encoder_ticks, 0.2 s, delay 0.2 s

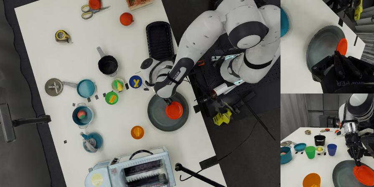R joints -56 29 46 -138 21 137 -47, 414 60 91, -21 60 -77, -26 72 64, 5. Camera 586 53 1369, -3 -8 -100, -95 32 0
1415,2378,2568,480,2283,3606,1509,5

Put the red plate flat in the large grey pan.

1453,2465,2505,491,2232,3668,1495,0
